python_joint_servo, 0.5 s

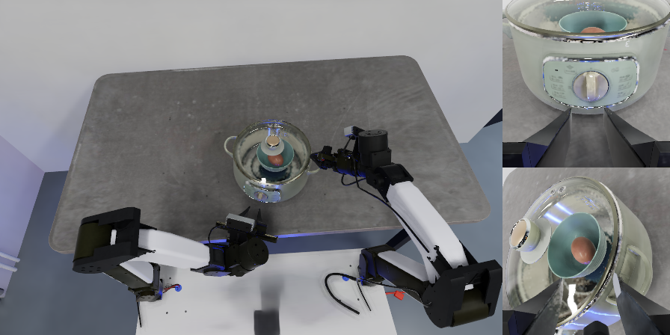R joints 8 57 42 -24 -28 28, 288 -181 185, 59 55 -59, 11 -78 -61, 41. L joints -87 88 30 18 -61 -35, 174 9 105, 88 -31 -35, -33 -94 -1, 26. Camera -163 18 908, 52 -1 -86, -6 -100 -2
right.servo_j([0.145, 0.992, 0.732, -0.420, -0.489, 0.486])
right.gripper.move(0.041)
left.servo_j([-1.517, 1.533, 0.521, 0.315, -1.065, -0.612])
left.gripper.move(0.026)

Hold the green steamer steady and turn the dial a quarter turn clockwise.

right.servo_j([-0.056, 0.912, 0.521, -0.238, -0.701, 0.815])
right.gripper.move(0.038)
